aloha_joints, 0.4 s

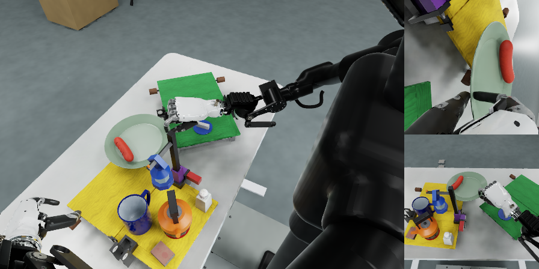R joints 33 -12 33 69 -142 -31 0, 471 4 81, 43 68 -59, 43 43 80, 3, tips -17 127 195, -18 154 213, -29 117 165, -49 121 160, -70 124 156. L joints -72 68 -9 -71 55 -29 -5, 473 338 180, 8 -71 -70, 99 13 -2, 47, tips 19 97 206, 20 174 209, 30 114 157, 51 119 153, 72 124 149. Camera 112 398 697, 33 -55 -77, -86 -51 0
[-1.250, 1.185, -0.154, -1.237, 0.968, -0.514, -0.093, 0.47, 0.019, 0.097, 0.206, 0.020, 0.174, 0.209, 0.030, 0.114, 0.157, 0.051, 0.119, 0.153, 0.072, 0.124, 0.149, 0.584, -0.214, 0.579, 1.204, -2.473, -0.547, 0.003, 0.03, -0.017, 0.127, 0.195, -0.018, 0.154, 0.213, -0.029, 0.117, 0.165, -0.049, 0.121, 0.160, -0.070, 0.124, 0.156]

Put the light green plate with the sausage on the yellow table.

[-1.250, 1.185, -0.154, -1.237, 0.968, -0.514, -0.093, 0.54, 0.019, 0.097, 0.206, 0.020, 0.173, 0.209, 0.030, 0.114, 0.157, 0.051, 0.119, 0.153, 0.072, 0.124, 0.149, 0.714, -0.029, 0.456, 0.998, -2.437, -0.604, 0.009, 0.00, -0.017, 0.127, 0.196, -0.018, 0.154, 0.213, -0.029, 0.117, 0.165, -0.049, 0.121, 0.160, -0.070, 0.124, 0.156]
